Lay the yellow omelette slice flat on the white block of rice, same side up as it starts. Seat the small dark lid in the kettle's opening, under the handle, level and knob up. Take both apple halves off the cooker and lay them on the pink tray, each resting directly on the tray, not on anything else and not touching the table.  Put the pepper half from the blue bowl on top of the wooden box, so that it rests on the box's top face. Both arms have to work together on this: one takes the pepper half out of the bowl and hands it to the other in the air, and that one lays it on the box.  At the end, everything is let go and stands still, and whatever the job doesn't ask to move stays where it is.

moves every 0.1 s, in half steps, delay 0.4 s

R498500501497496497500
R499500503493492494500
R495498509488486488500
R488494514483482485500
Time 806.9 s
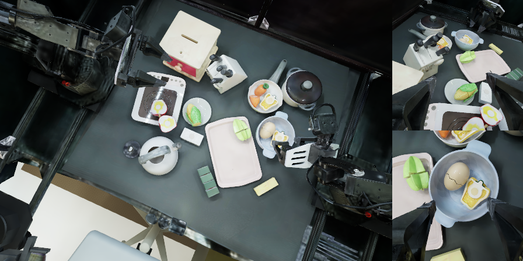C582 R563657264476584548597520514067 L481629305593529479486477404066

R486492514480478482500
R486492514477478481500
R485492515475476482500
R484492513475476482500
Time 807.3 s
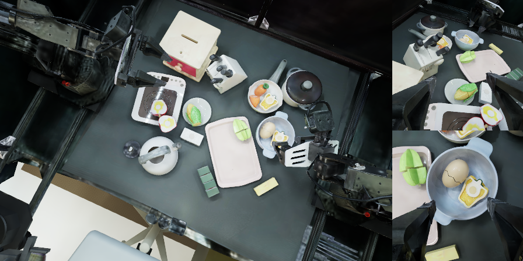C582 R563658264477588542597515521067 L481629305593529479486477404066

R484492513475478482500
R486492512477476481500
R485488515477476481500
R485490515476476480500
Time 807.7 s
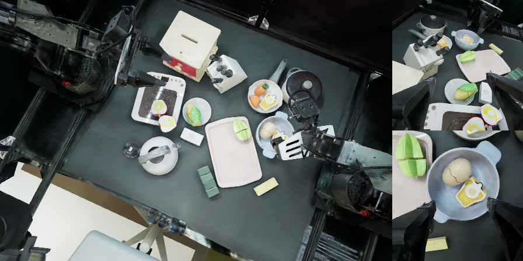C582 R562658266484595527593506536067 L481629305593529479486477404066

R485490515476476480500
R486488514477474481500
R486490514477474481500
R488490514477474481500
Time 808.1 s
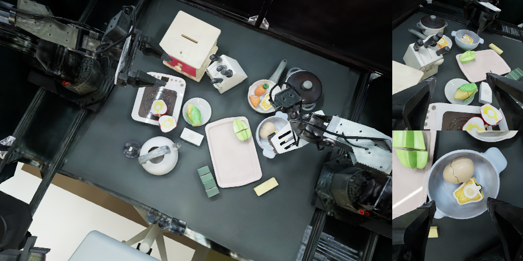C582 R560657267494599511586500551067 L481629305593529479486477404066

R490492513477474481500
R495496509476474480500
R498500505476474480500
R501502502479474481500
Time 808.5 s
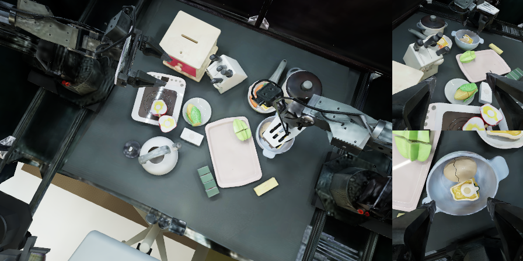C582 R559657269507600496575497566067 L481629305593529479486477404066

R503504501480474482500
R502504499480474482500
R501502497486484488500
R499502498494492496500
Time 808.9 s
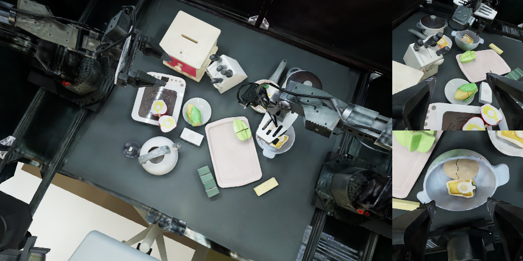C582 R559658270523596484562498578067 L481629305593529479486477404066

R497502497
R497504497
R500504496
hold
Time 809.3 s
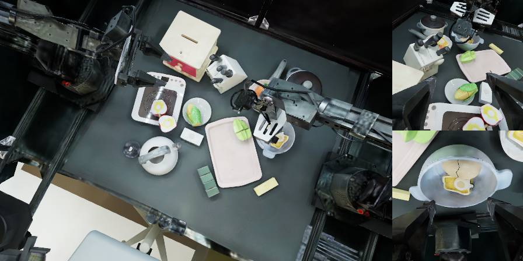C582 R560660270535591478552501585067 L481629305593529479486477404066

R500498496
R500496496
R498496496
R498496496
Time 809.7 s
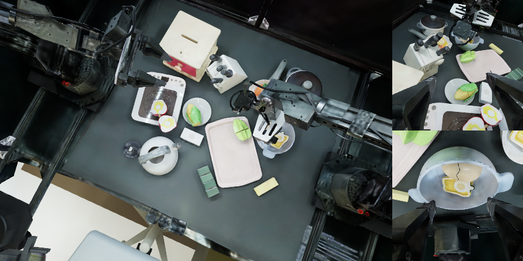C582 R560662270535591478552501586067 L481629305593529479486477404066

R499496498
R499496498
R500496500
R497496499
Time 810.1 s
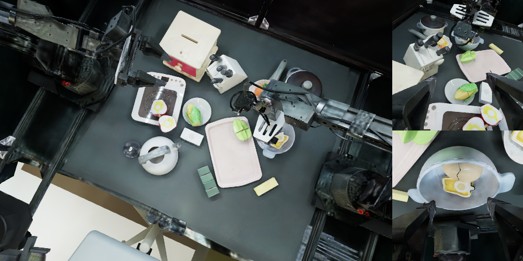C582 R560662269535591478551501586067 L481629305593529479486477404066

R497494499
R497496499
R498496501
R497496499
R498494501
R500496500
R497496499
R499496498
R499496498
R497496499
R497496499
R497496499
R497496499
R498496501
R498496501
R498496501
R503508497
R510522492
R514538488
R515544485
R511532489
R509528490
R511526489
R510528492
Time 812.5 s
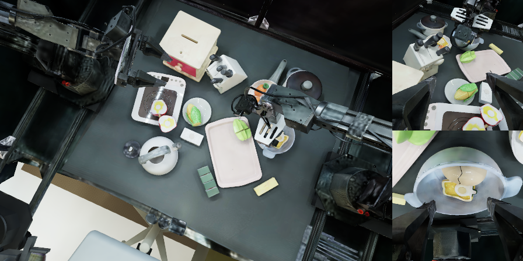C582 R562666268534591478551502586067 L481629305593529479486477404066

R508526492
R508520494
R507516495
R507516495
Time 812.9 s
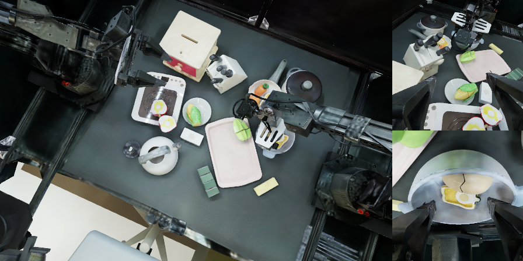C582 R564671266534591478551502586067 L481629305593529479486477404066

R508516494
R505516496
R507520495499500498495
R507522495499500498495
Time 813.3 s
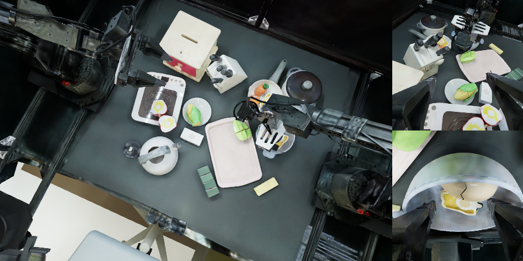C582 R565674266534591478550502586066 L481629305593529479486477404066

R507520495
R505516496
R505514496
R506514498
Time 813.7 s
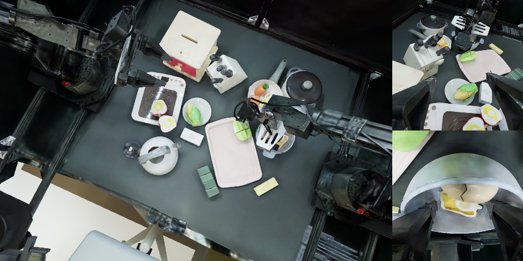C582 R565675266534592479550502586061 L481629305593529479486477404066

R505514496
R505512496
R505514496
R503512497
R505512496
R505512496
R503512497
R503512497506500510500
R502512499512500523500
R500516500514500522500
R499516498510502518500
R501512497506502510500
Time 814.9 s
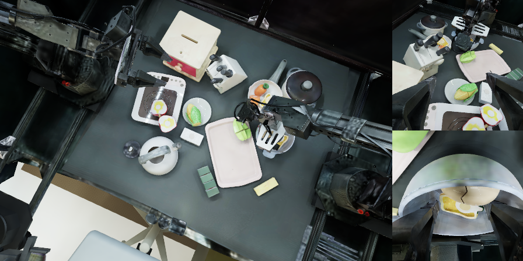C582 R566675266533592479550502586058 L481629305593529479486477404066

R501510497502502506500
R503506497
R503506497
R503504497
